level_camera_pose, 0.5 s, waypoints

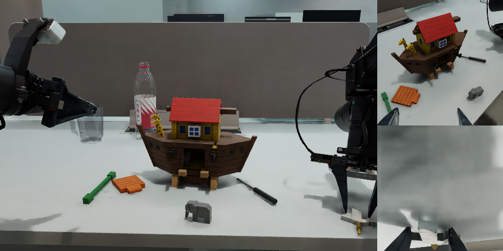R 291 289 524, -18 90 -39, 90 0 -43, 32. L -161 101 484, 65 32 68, 72 1 -69, 51. Camera 306, 0 26 96, 100 0 0
R573572381482590461590500457032 L460525371565532568572501431051

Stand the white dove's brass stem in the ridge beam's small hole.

R572568381482591462590500457000 L460525371565533568572501431050
